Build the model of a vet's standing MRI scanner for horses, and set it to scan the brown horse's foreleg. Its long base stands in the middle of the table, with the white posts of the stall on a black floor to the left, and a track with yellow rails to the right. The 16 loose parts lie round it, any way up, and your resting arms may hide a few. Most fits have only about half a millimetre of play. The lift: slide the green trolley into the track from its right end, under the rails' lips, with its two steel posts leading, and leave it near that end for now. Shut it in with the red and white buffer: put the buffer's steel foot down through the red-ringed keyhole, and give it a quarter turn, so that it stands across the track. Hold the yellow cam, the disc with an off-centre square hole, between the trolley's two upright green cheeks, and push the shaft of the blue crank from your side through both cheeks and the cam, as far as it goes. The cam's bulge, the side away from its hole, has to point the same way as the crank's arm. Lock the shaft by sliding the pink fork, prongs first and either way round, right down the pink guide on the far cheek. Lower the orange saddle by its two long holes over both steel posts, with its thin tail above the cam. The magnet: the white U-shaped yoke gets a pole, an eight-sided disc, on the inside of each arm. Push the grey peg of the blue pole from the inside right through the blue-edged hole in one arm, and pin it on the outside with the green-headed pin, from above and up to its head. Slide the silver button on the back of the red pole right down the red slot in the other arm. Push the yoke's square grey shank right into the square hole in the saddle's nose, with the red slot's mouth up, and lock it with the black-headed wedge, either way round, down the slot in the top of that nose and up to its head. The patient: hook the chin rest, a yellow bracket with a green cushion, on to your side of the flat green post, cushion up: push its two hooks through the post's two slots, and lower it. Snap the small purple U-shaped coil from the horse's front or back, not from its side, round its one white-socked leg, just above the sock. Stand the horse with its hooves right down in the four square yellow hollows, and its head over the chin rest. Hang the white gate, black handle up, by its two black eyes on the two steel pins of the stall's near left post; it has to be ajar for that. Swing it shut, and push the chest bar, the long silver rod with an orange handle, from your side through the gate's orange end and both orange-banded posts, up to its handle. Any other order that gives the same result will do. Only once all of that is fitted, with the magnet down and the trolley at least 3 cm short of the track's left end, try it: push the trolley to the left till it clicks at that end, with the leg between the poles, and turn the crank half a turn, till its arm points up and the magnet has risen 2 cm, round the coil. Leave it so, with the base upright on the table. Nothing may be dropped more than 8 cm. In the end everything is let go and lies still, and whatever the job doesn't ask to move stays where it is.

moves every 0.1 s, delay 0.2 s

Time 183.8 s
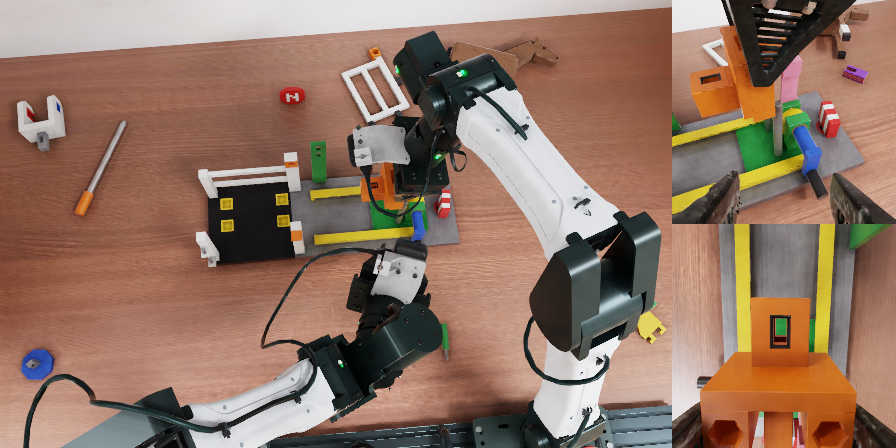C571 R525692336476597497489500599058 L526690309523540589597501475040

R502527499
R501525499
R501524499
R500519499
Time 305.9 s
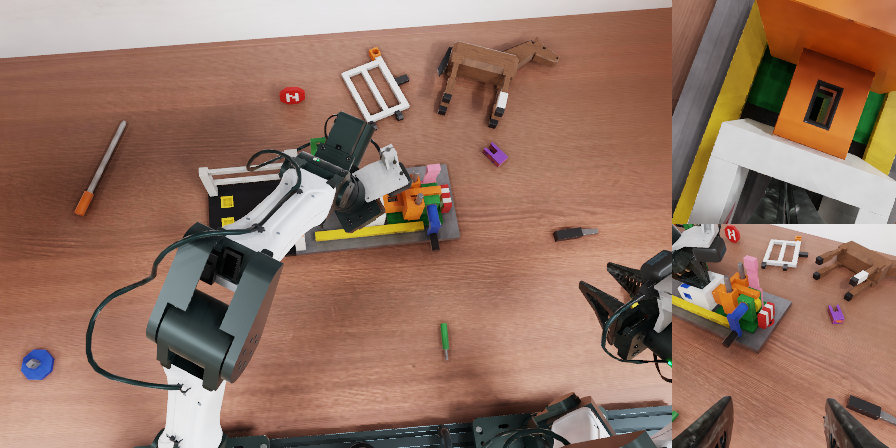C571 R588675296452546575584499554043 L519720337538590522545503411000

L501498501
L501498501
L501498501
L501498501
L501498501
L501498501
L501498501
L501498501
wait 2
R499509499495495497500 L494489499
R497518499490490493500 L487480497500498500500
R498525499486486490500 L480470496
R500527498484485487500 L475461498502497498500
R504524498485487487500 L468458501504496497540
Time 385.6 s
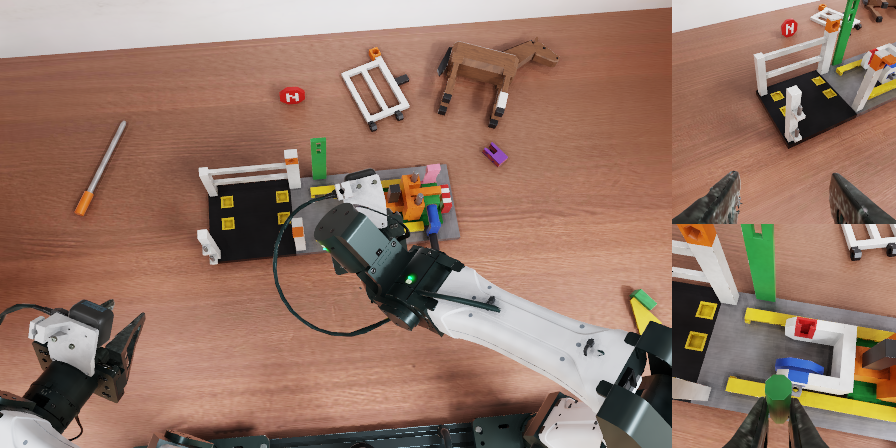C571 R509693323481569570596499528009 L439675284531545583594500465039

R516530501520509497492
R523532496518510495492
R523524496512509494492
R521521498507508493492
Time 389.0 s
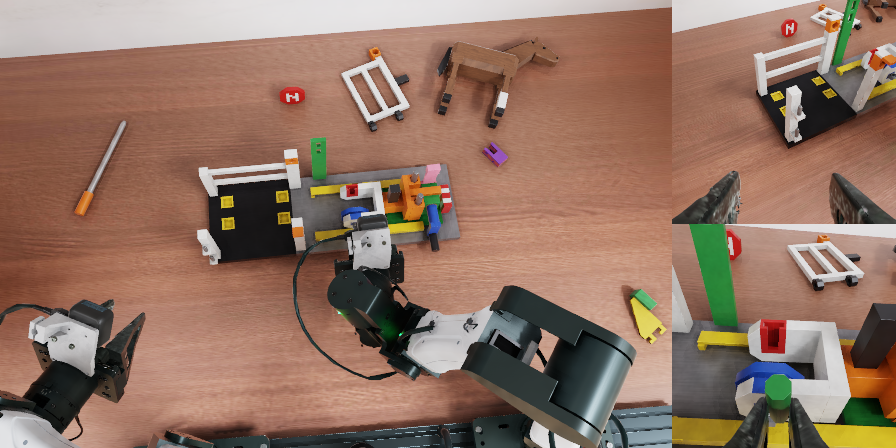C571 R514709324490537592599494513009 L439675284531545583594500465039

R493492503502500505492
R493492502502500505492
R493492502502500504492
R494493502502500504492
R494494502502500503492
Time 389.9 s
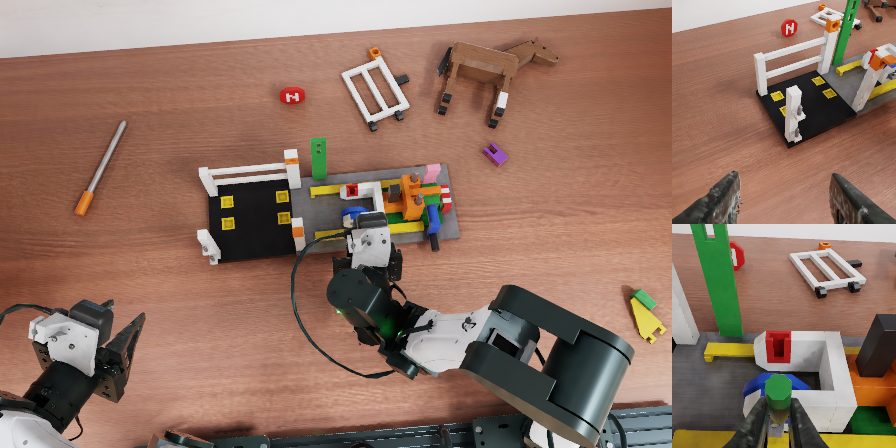C571 R513708325489535593599498513009 L439675284531545583594500465039

hold
R498501499499499501492
R497501499
R497502499
R497503499
R499505499
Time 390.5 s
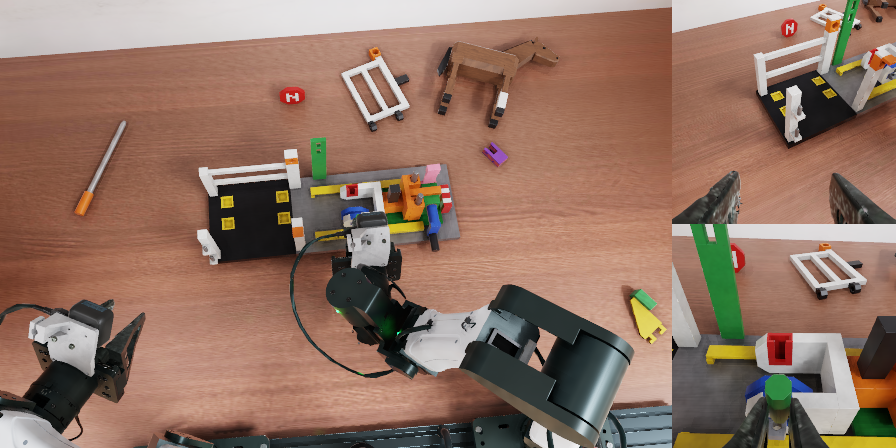C571 R513707325489535593599498512009 L439675284531545583594500465039

R499505499
R499505499
R500507499499498499492
R500508499
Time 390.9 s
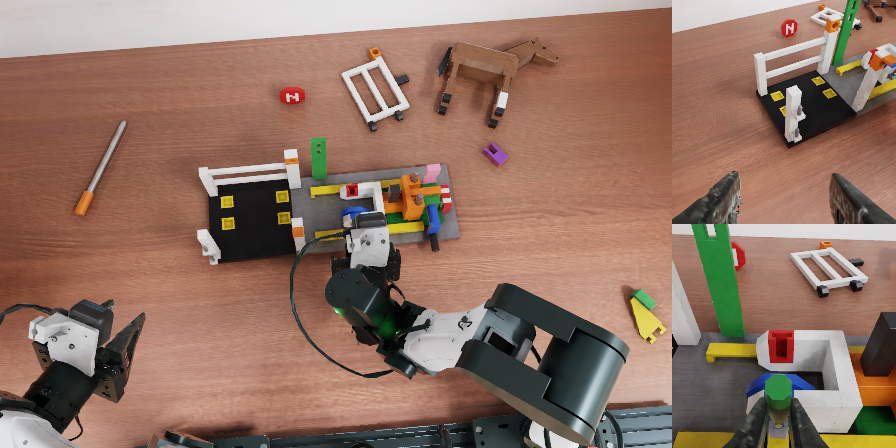C571 R513708325489535593599498512009 L439675284531545583594500465039

R501509498
R501507498498498498492
R502506498498498498492
R502505498498498498492
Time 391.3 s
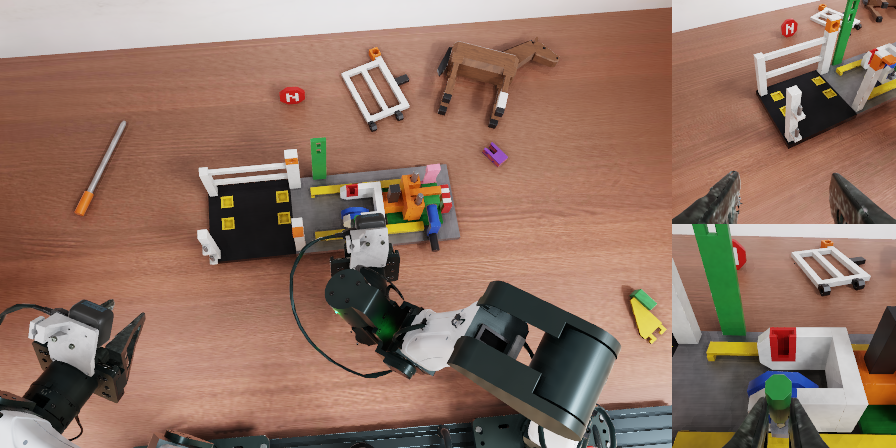C571 R512709325489535593599499512009 L439675284531545583594500465039

R501505498498498498492
R502505498498498498492
R502505498498498498492
R502505498498498498492
R502505498
R502505498
R502505498
R502504498
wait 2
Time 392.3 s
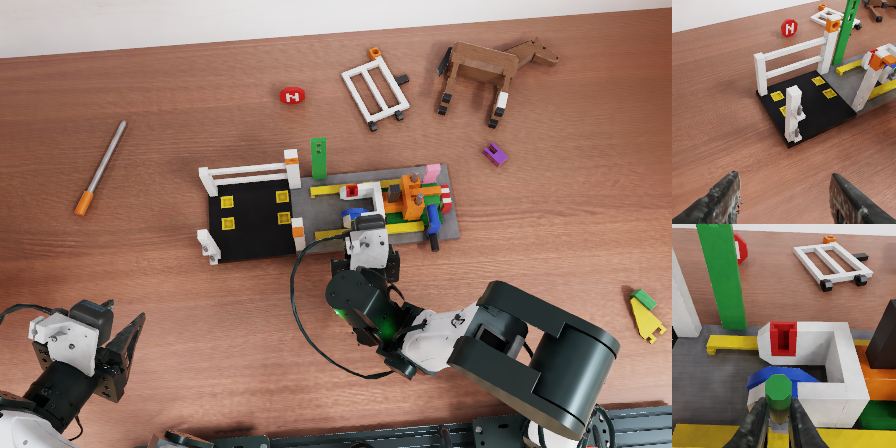C571 R513710325488536593599498514009 L439675284531545583594500465039

hold
hold
R500499501497501500492
R501499502494500500492
R498495503493500502492
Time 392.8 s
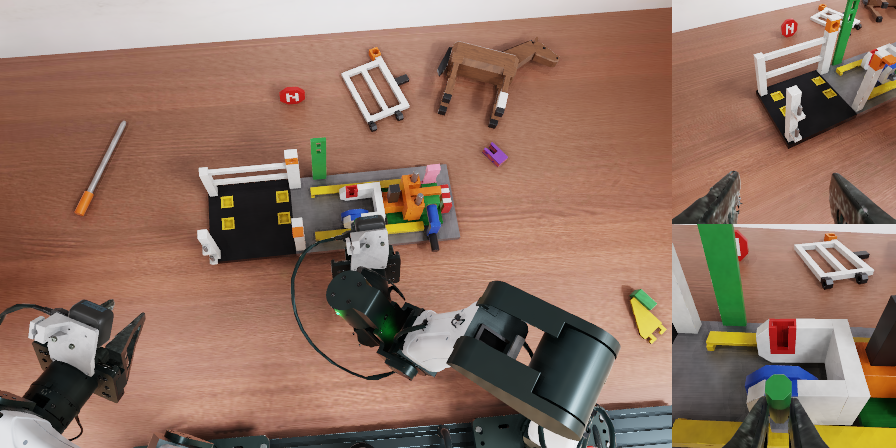C571 R513711324488537592599497514009 L439675284531545583594500465039

R498495503492501503492
R498495503492501503492
R498495504493501503492
R498498503496501503492
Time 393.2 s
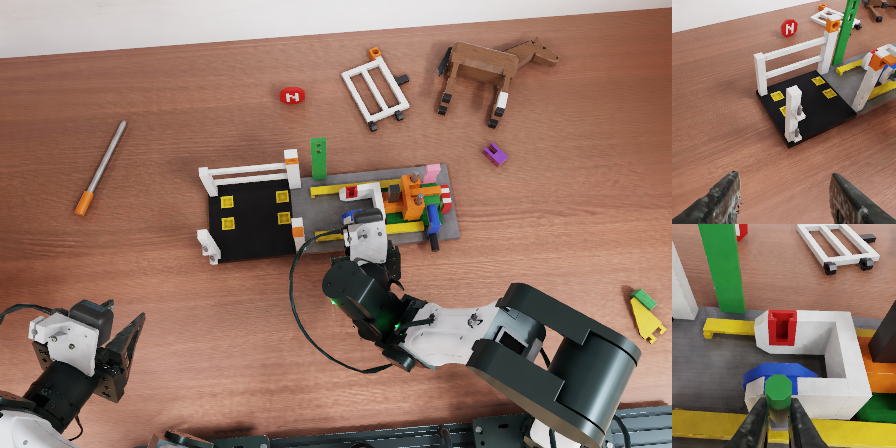C571 R513712325488546588599495516009 L439675284531545583594500465039

R498501502498502503492
R498501502500502503492
R499503502
R500506502
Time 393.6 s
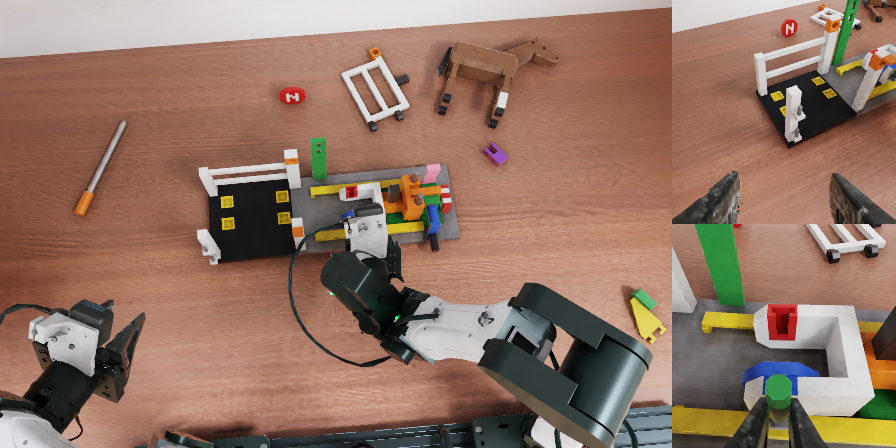C571 R513712325488551585599497516009 L439675284531545583594500465039

R500506502
R500504502
R500501501
hold
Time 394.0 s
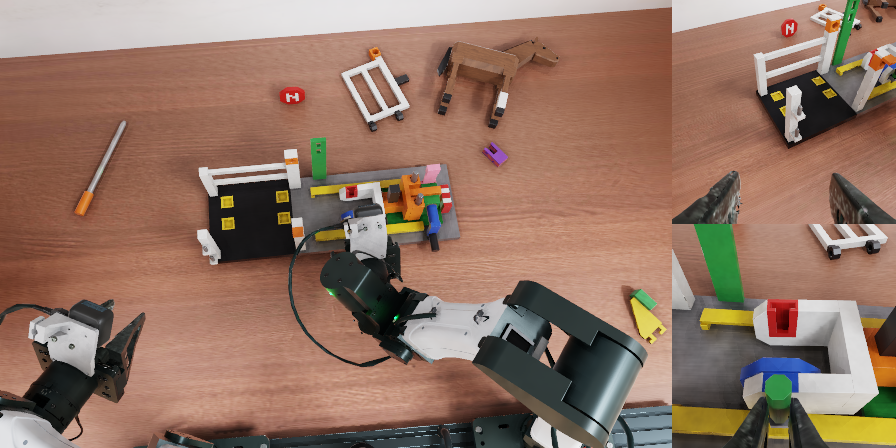C571 R513713325488551585599497516009 L439675284531545583594500465039

hold
hold
hold
hold
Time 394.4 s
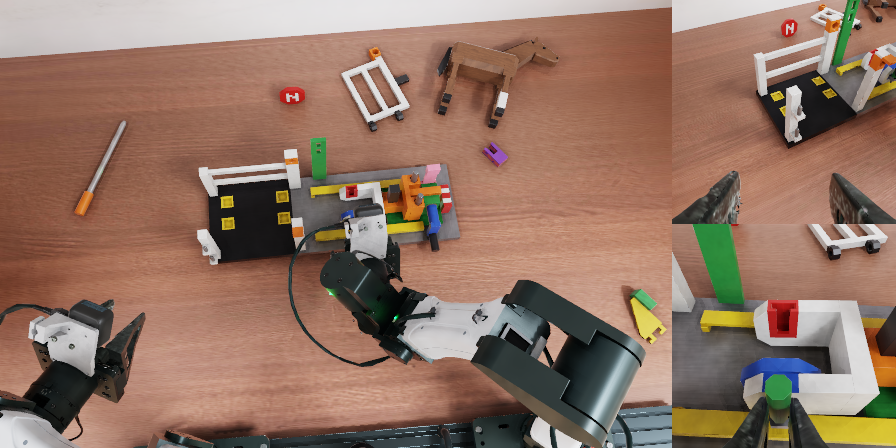C571 R513713326488550586599498515009 L439675284531545583594500465039

R500501501500500499514
R500501501500500499512
R500501501500500499508
R499496501
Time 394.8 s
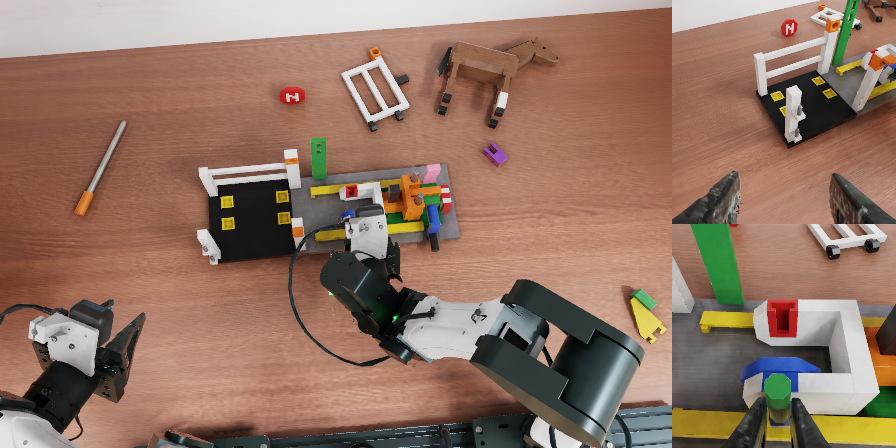C571 R513714326488551585599498515015 L439675284531545583594500465039

R499495501
R499495501
R499495501
R499495501
R499495501
R499495501
R499495502
R499495502
R499495501
R498495501
R499497501
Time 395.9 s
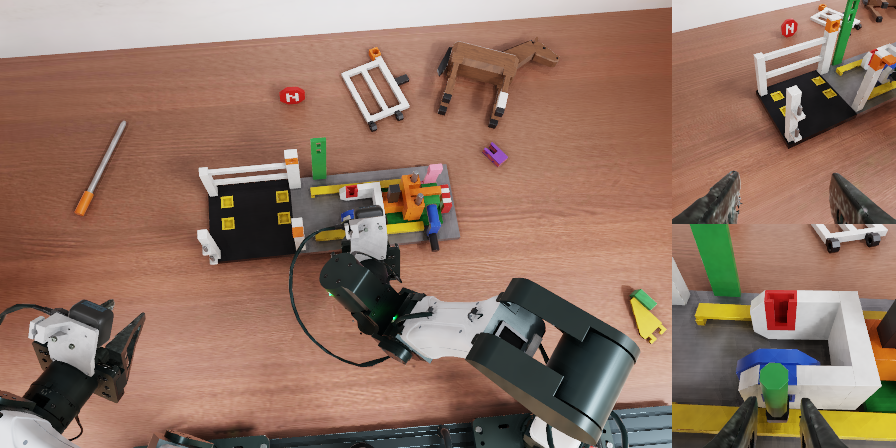C571 R513715325489551585599498515020 L439675284531545583594500465039

R499498501
hold
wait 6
R501495489 L496503506493503498532
R501490477499499500500 L492505513486506496532
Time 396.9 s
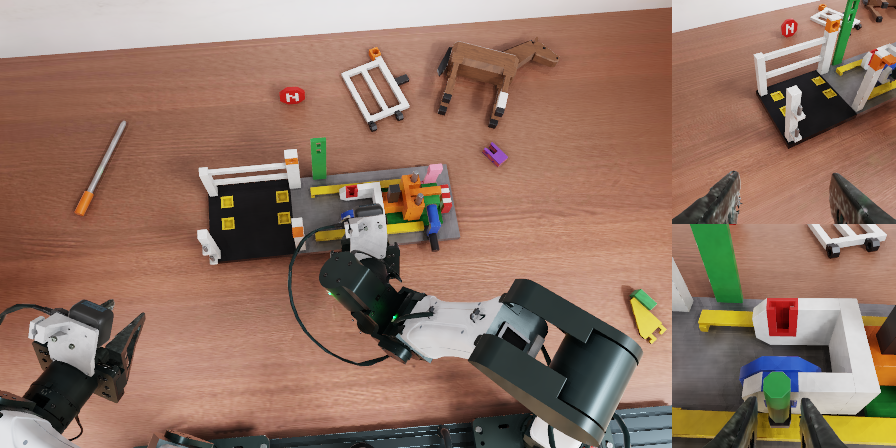C571 R513714326489551586599498514020 L439675284531545583594500465039

R503484471 L487507519480506496515
R508487469499499501500 L484509522476504496500
R524494485494500497521 L486511522476501497500
R535499499491499495521 L486512522478499499500
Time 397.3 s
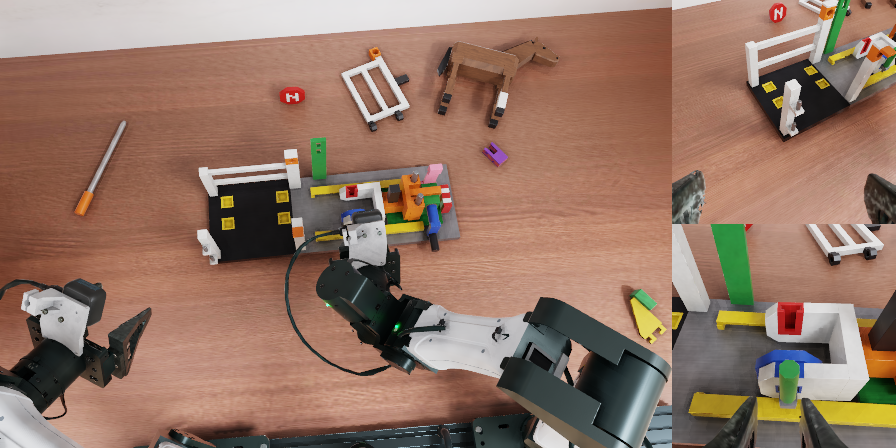C571 R512708321487550585599498516020 L436677288539554575590493458072

R540500509489498495509 L487511521479498500500
R529506505490496495500 L489507515485497501500
R527509499489492495500 L490508520485496503500
R532510496487491494500 L490509528485496504500
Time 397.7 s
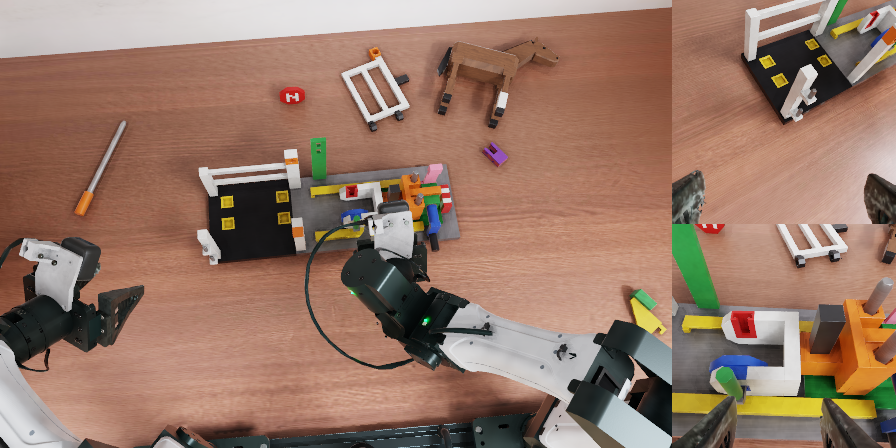C571 R523702322492555583599495513039 L433680295543567561588481457072

R539506497486491494500 L489511535483496504500
R537504492486489496500 L490513537483494505500
R535505487486487498500 L492513539484493506500
R533505484486486499500 L494512540485492507500
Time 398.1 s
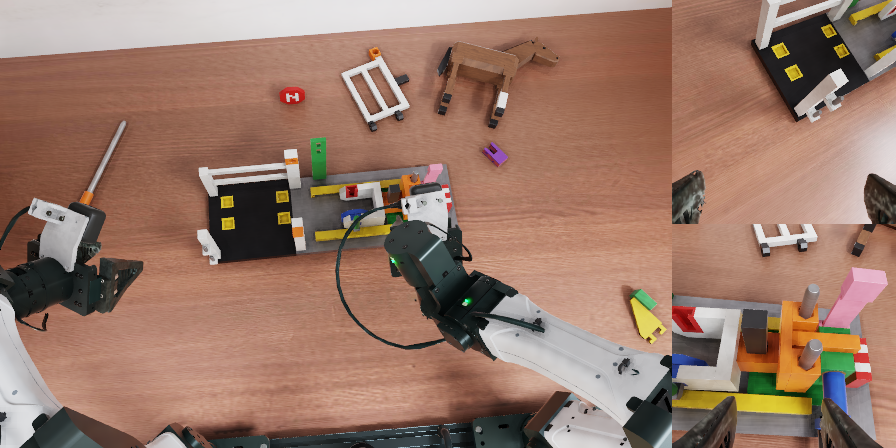C571 R535699325493564577598491516039 L431684305542576550589478460072

R530507479487485500500 L496512541487491508500
R528508475487484501500 L498512542489490509500
R526508472488484502500 L500511542490490509500
R524509469488483503500 L503511541492490508500
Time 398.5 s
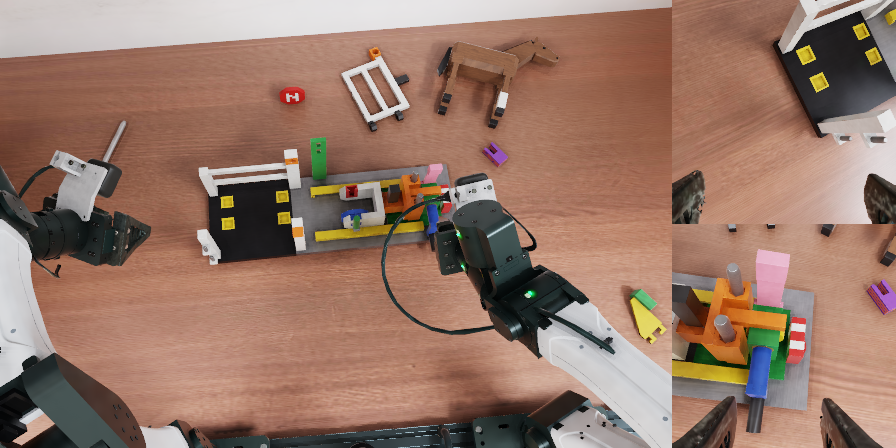C571 R550696322490572569597491523039 L430688318536584541591478466072

R521509466489482504500 L505511542493489508500
R518510465490481505500 L507511541494489509500
R514508464492479507500 L509511542496489509500
R510506462493477508500 L511510541497489509500
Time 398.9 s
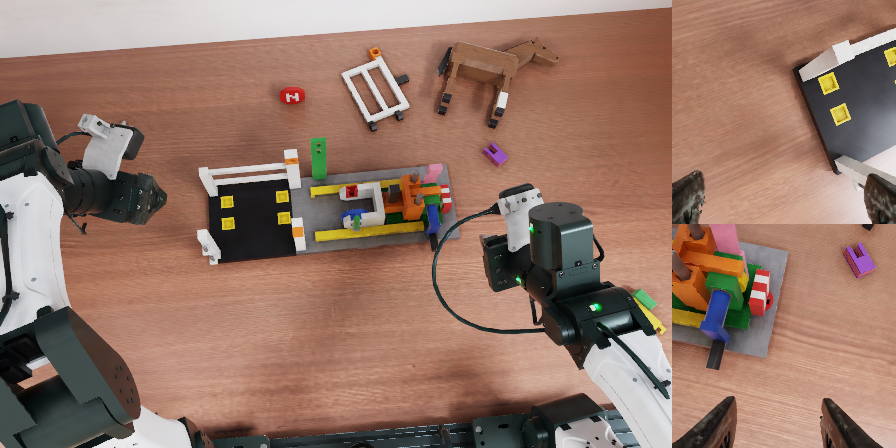C571 R564693315485578561595494530039 L433692331528589535594482473072

R507503463495476510500 L513510540498489508500
R502495471501476512500 L515509540499488508500
R500485480508477514500 L517509539500488508500
R499477487514478515500 L519509538501488508500
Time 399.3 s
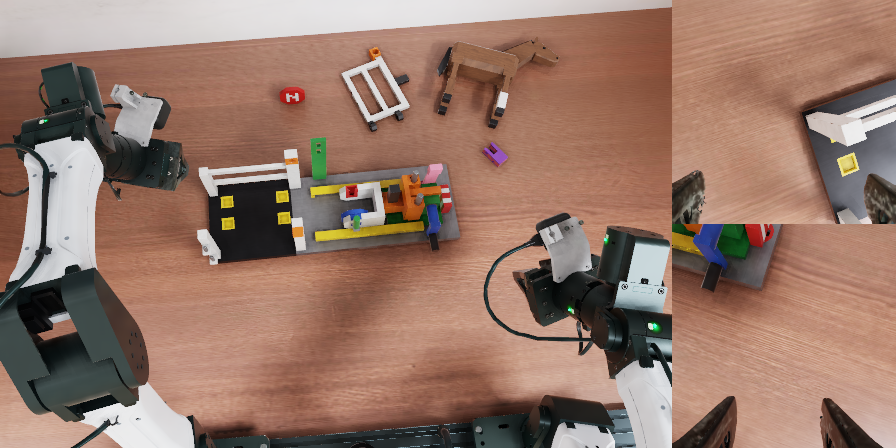C571 R575695302475584549592504540039 L439696344519592534597488479072

R499473495518481513500 L521509537502488507500
R500471502522483512500 L522509536502488507500
R502471505523487511500 L523509535503488506500
R505470507524490509500 L525508534504489506500
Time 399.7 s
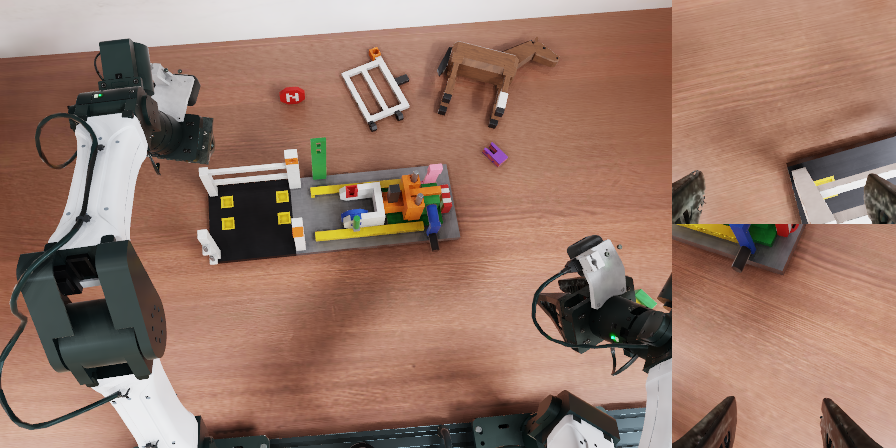C571 R579691295461577550586512550039 L447700355511593535599493486072

R507470509525494507500 L527508532505489506500
R509470510525496506500 L529508531505488505500
R510471509523498505500 L530508529506488505500
R512472509523500504500 L531508528506488504500
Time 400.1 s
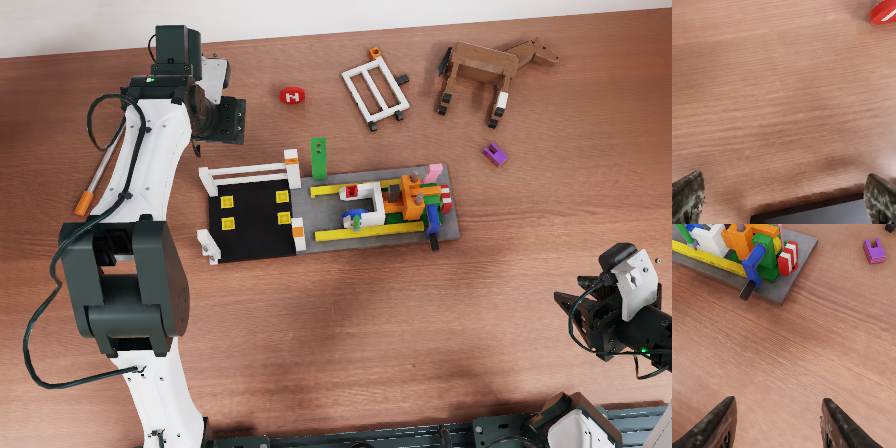C571 R583684294454565560583509555039 L457703365506592539600497493072

R513473509522502503500 L531507527506488504500
R508479508517501503500 L531506525507489503500
R504485508513500503500 L529506522507489503500
R501490507509499504500 L525505518507490503500
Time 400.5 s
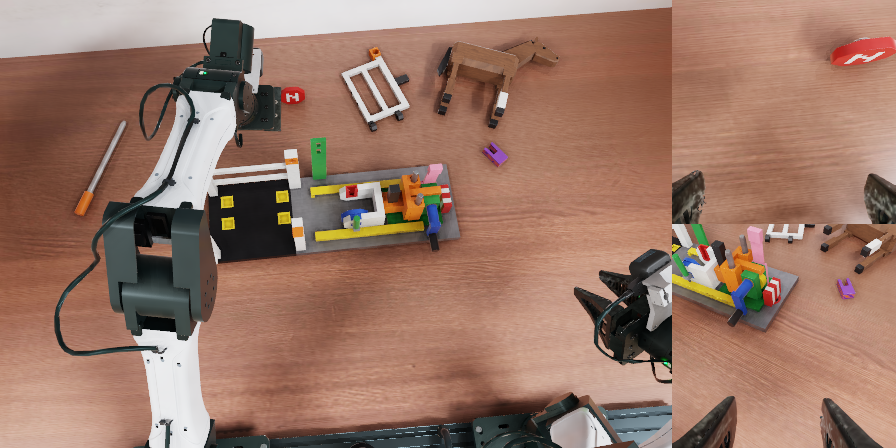C571 R588678295454554570584502554039 L469707373501590543600499500072

R500492506507500505500 L519504516506491503500
R500493506505500505500 L513502513505492503500
R500494505505501505500 L510501512505493502500
R500495504504501505500 L509500511505494502500
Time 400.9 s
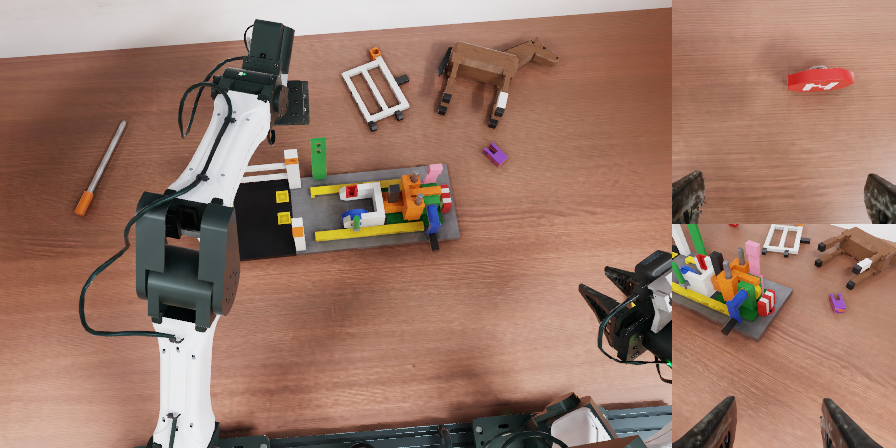C571 R588676296453550573584498555039 L479709377497588547600500506072

R500496503503501503500 L510500510505495502500
R500498502 L510500509504495502500
L509501509504496503500
L509501509504496503500
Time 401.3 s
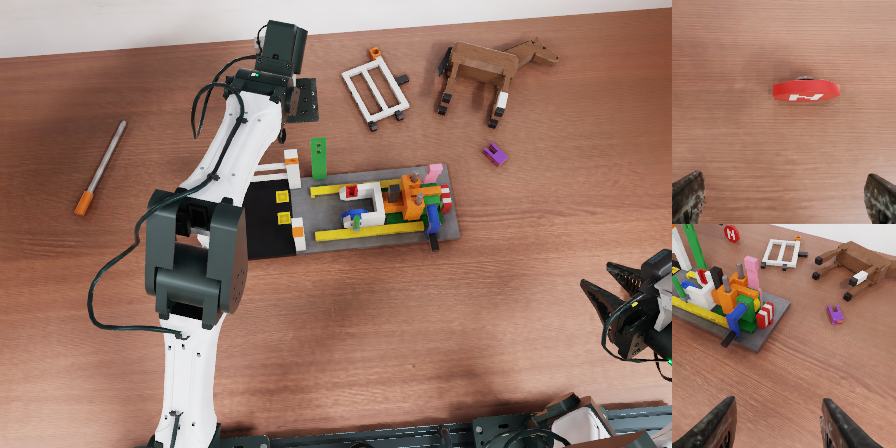C571 R588674297452546575584499554039 L481710379496587549600499509072

L509501509504496503500
L507500508504496502500
L504499507503497502500
L501499507503497502500
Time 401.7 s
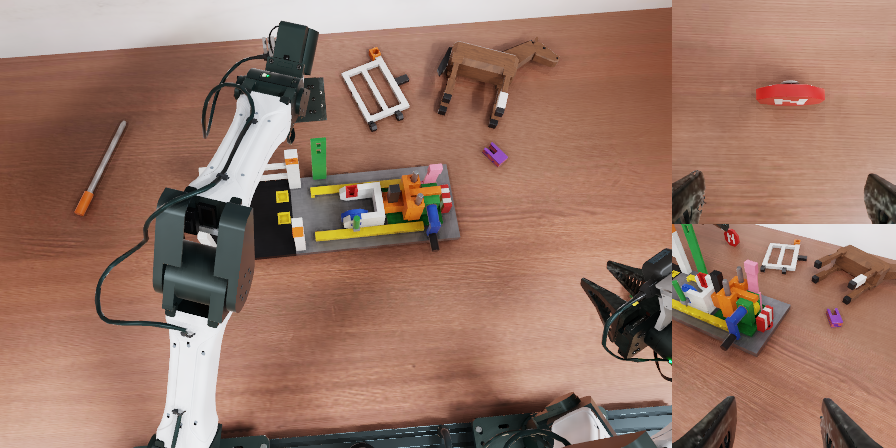C571 R588674297452545575584499554039 L484710380495587550599500511072

L501499506503497502500
L500500506503497502500
L500500505502497503500
L501500504502498502500
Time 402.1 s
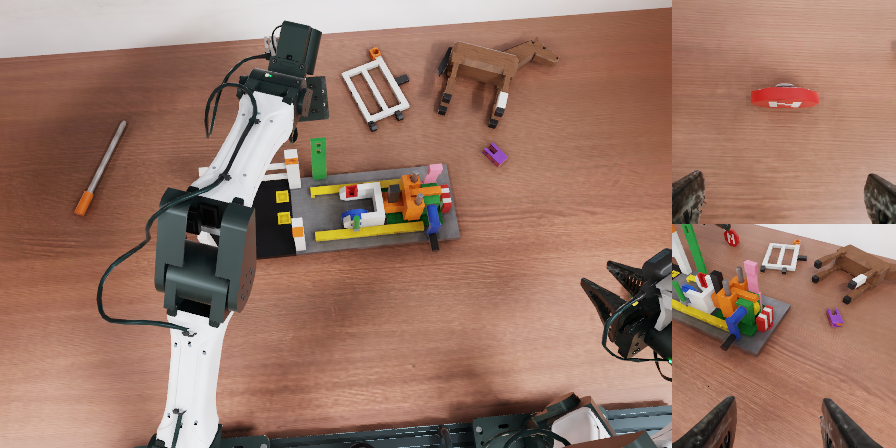C571 R588674297452545575584499554039 L484710381494586551599499512072

L501500502
hold
hold
hold
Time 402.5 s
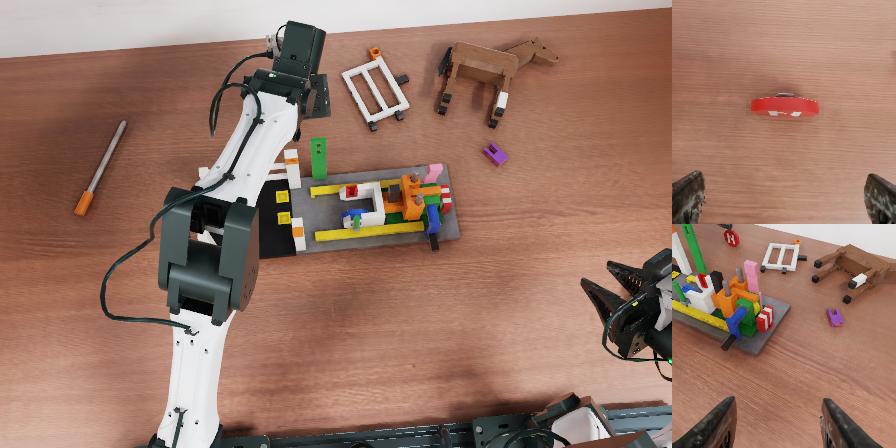C571 R588674297452545575584500554039 L484710382492585552599501513072

hold
hold
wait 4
L497511506
L495520512
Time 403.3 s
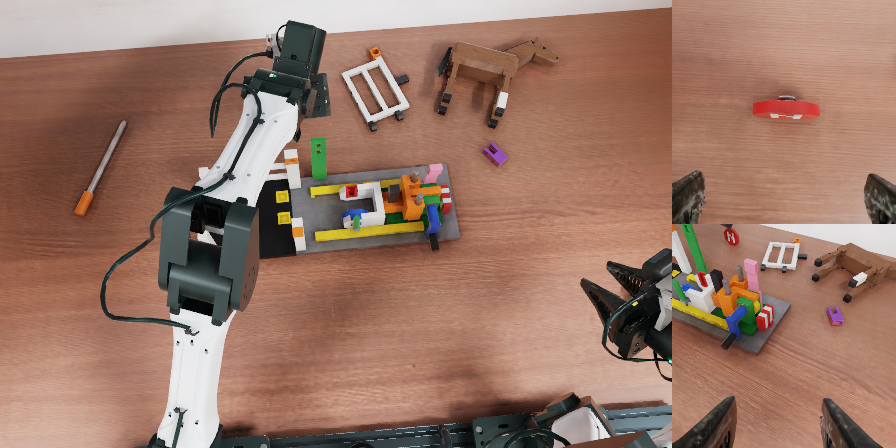C571 R588674297452546575584500554039 L484710382492585553599501514072

L494519511
L496517511499501500500
L497509515
L496503514
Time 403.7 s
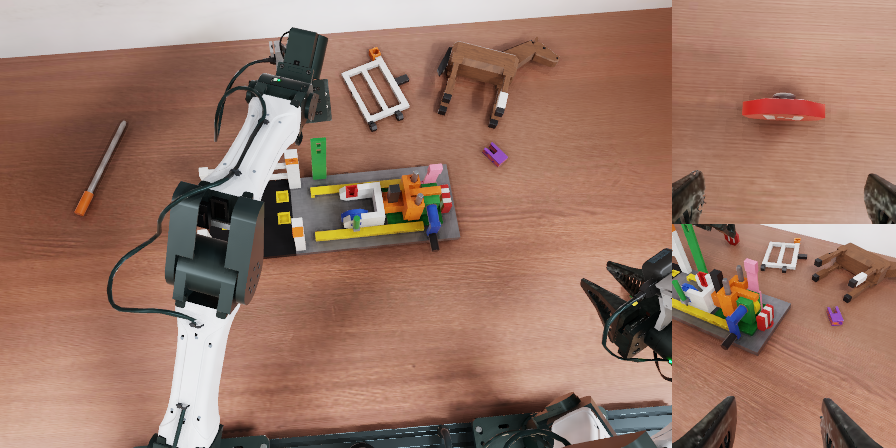C571 R588674297452546575584500554039 L485717383491586551599502514072

L495505512501502500500
L494506512
L494505512
L494504510
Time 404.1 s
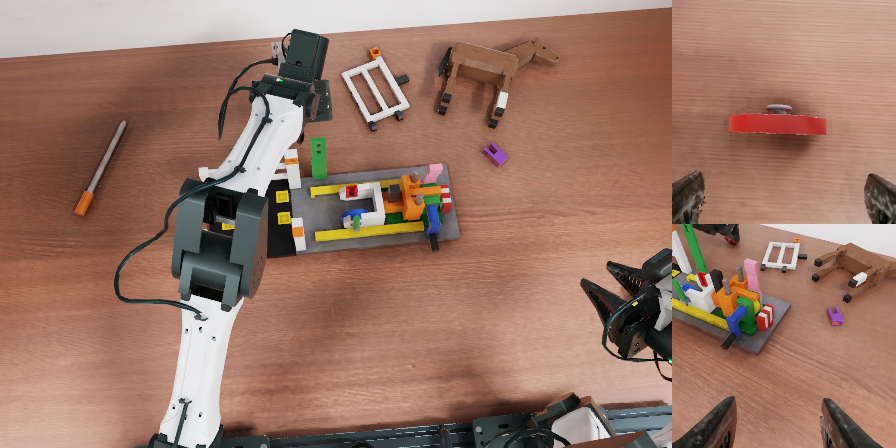C571 R588674297452546575584500554039 L485720386491586551599502513072

L495503510
L495502511
L495502511
L495503510
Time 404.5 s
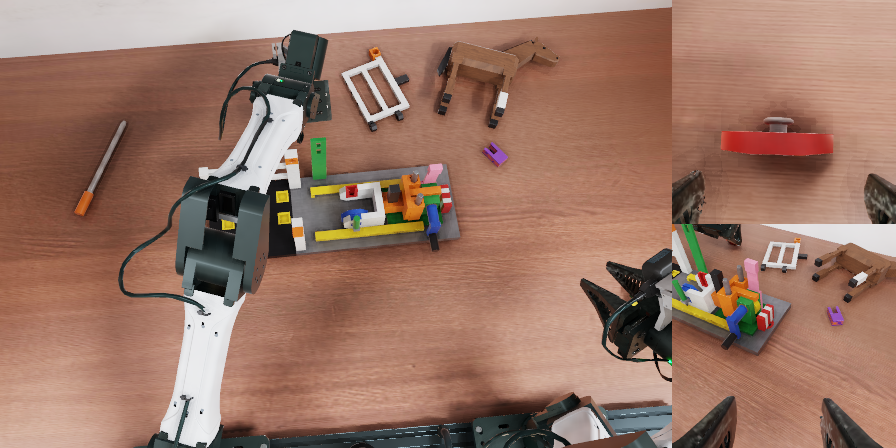C571 R588674297452546575584500554039 L485723387491586551599502513072

L494501508
L494499507
L495497506
L495496506501501499488
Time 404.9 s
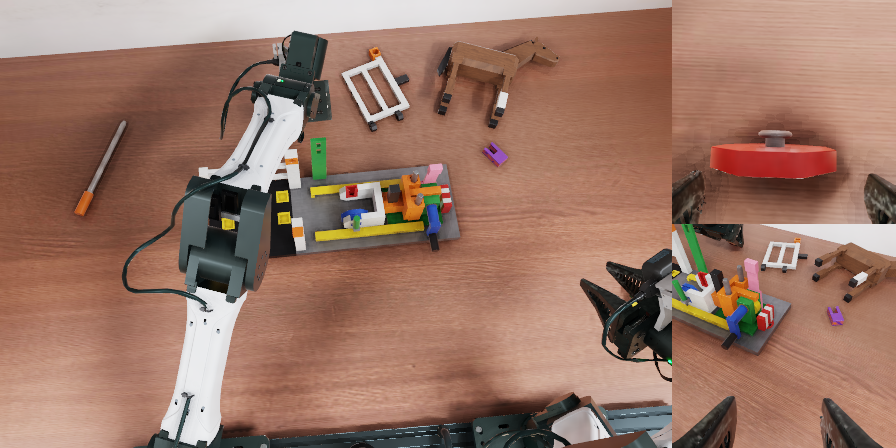C571 R588674297452546575584500554039 L484725389491586551599502513072

L495496506501501499488
L495496506501501499494
L495498504
L498500501
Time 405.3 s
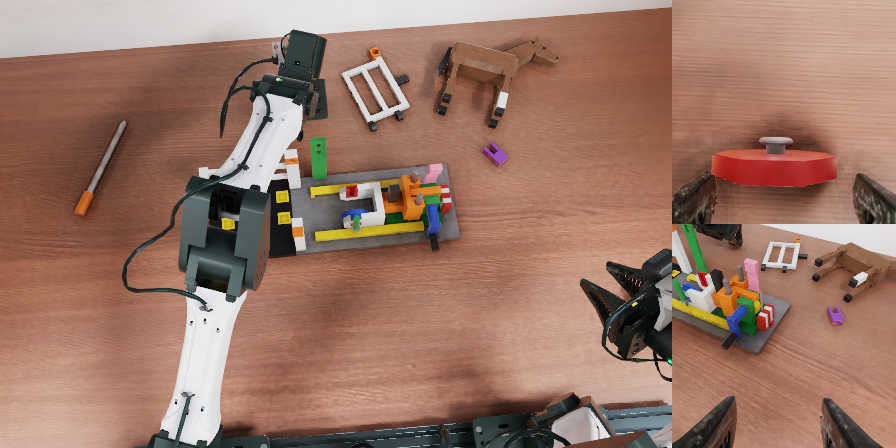C571 R588674297452546575584500554039 L484724390492585552599502513061

hold
L501501500500501500492
L501500500500501500492
hold
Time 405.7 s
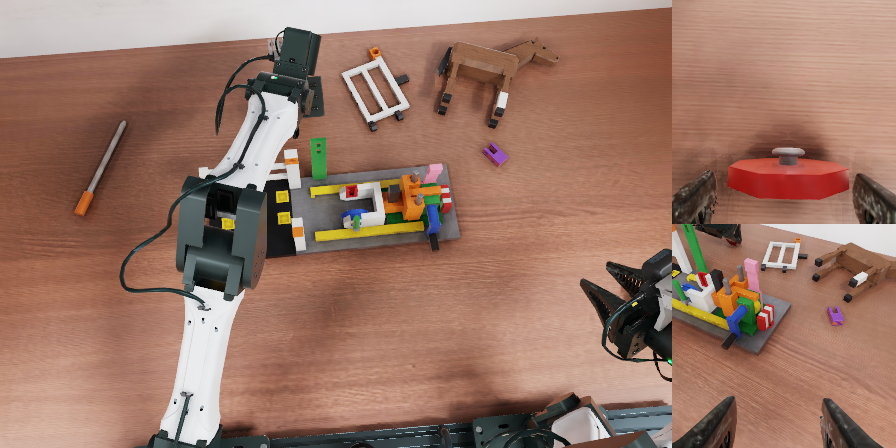C571 R588674297452546575584500554039 L483724390492585552599501512059

hold
hold
hold
L500500500500500500479
L500500500500500500479
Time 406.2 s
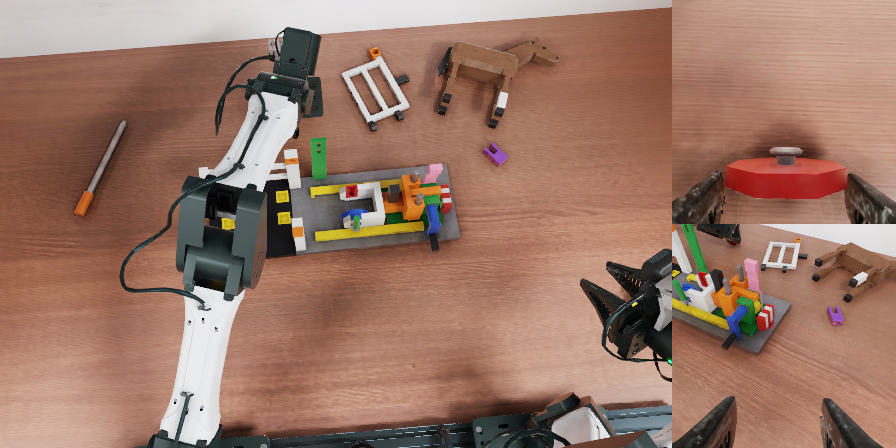C571 R588674297452546575584500554039 L483724390493585552599501512053

L500500500500500500488
L500500500500500500489
L500500500500500500489
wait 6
L501489499
L501477499
L512464492
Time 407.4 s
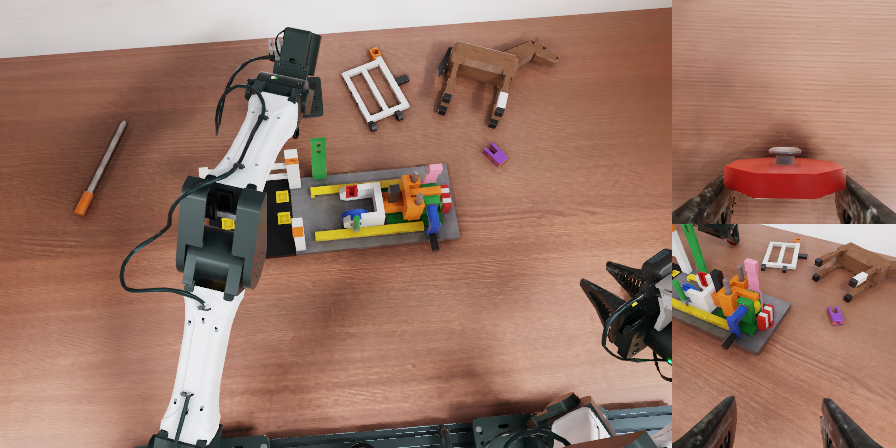C571 R588674297452546575584500554039 L483724390493585552599501512045

L524453486
L532443477502499498490
L542427472505498497490
L531432482507497497490
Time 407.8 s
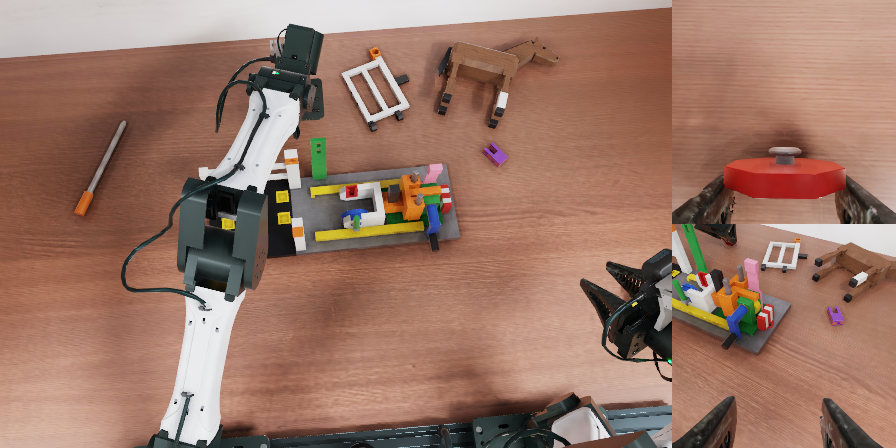C571 R588674297452546575584500554039 L485722386492588546599503511045

L525437477507496497490
L522446468504495498490
L522446458502495499490
L527440454503495498490
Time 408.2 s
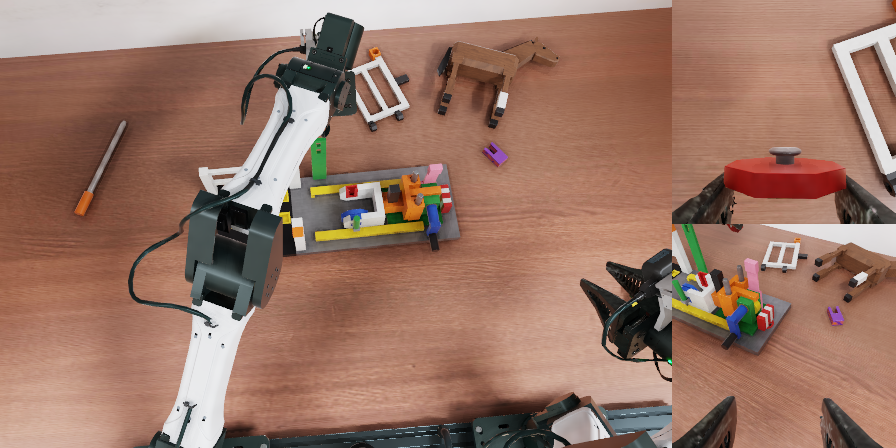C571 R588674297452546575584500554039 L498706379495587549600501509045

L527440450504496498490
L523444447504495498490
L515458449504494498490
L511469451504494498490
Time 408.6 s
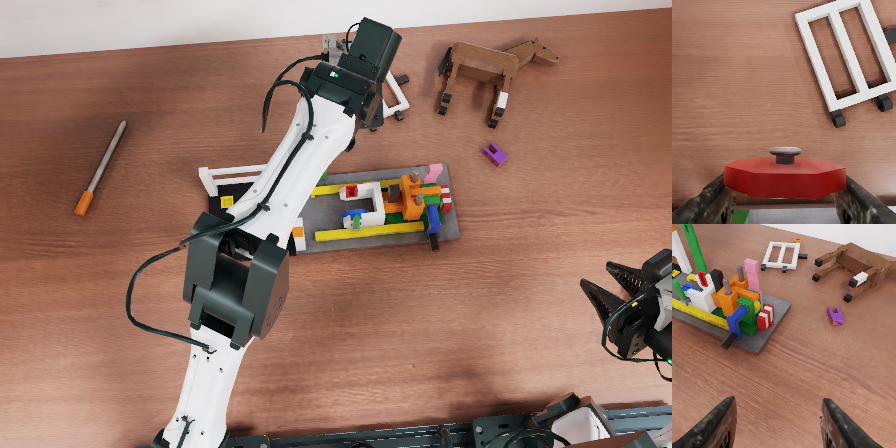C571 R588674297452546575584500554039 L507693366496587549600500509045

L507478455503494499490
L503495462503495499490
L500509468504495499490
L496518470503495500490
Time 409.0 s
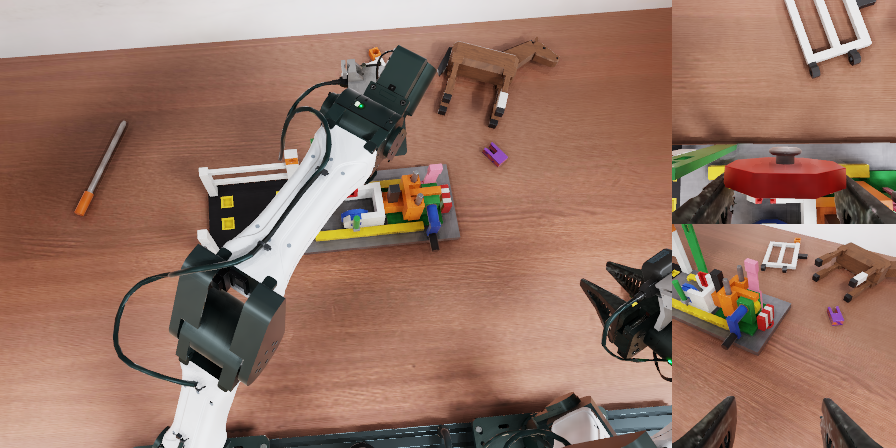C571 R588674297452546575584500554039 L513688352496587549599499510045

L492523472502496500490
L491522474503497500490
L489518477503497500490
L491509481503497500490
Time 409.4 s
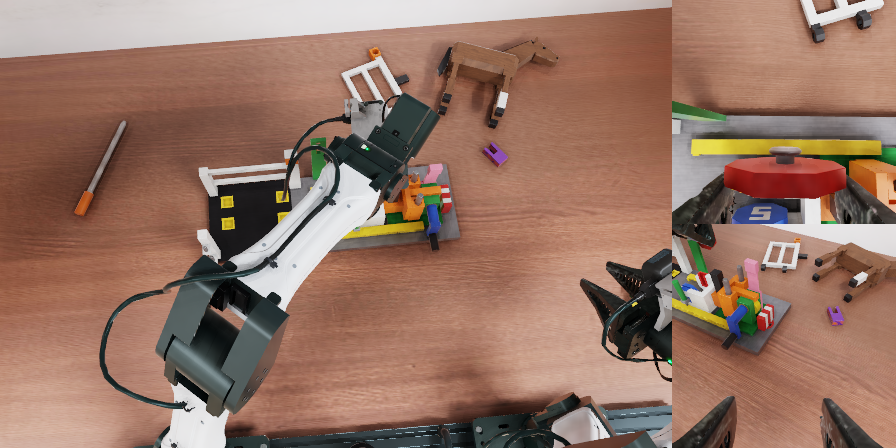C571 R588674297452546575584500554039 L514698344495587550599499512045

L492505485503497500490
L494502488503497500490
L494501488503498500490
L495500489503498500490
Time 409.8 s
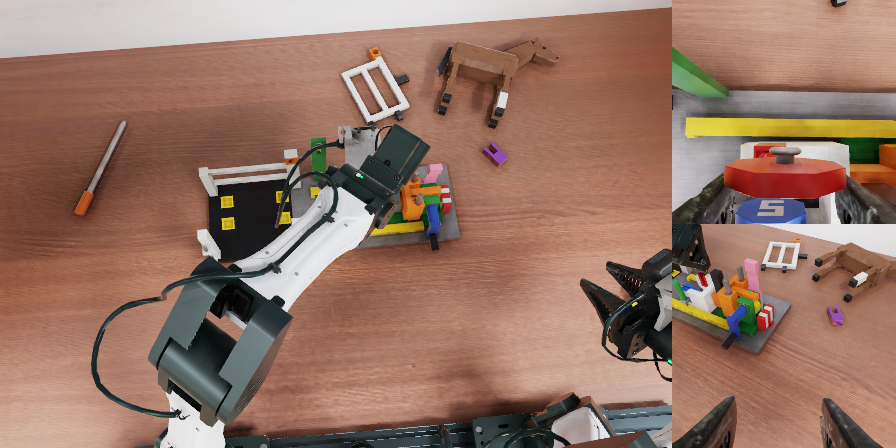C571 R588674297452546575584500554039 L512707340495587550599499512045

L495496490503498499490
L496494493503498499490
L496494494503498499490
L497495494503498499490
